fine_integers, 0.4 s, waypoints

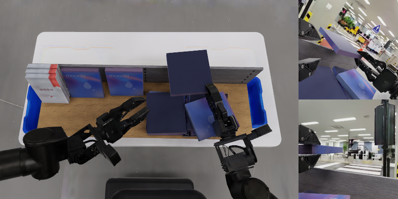R 426 -192 310, 96 29 -1, 0 -3 -100, 19. L 365 28 308, 61 -78 -17, -56 -27 -78, 37. Camera 165 3 1002, 30 1 -95, 2 -100 0
42624,-19249,31012,-13569,9734,-10047,1865,36512,2799,30812,-14687,18943,-20205,3730

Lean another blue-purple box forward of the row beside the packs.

43896,-16477,31066,-12947,10569,-10677,0,37354,-18,30625,-11761,18900,-19611,3844
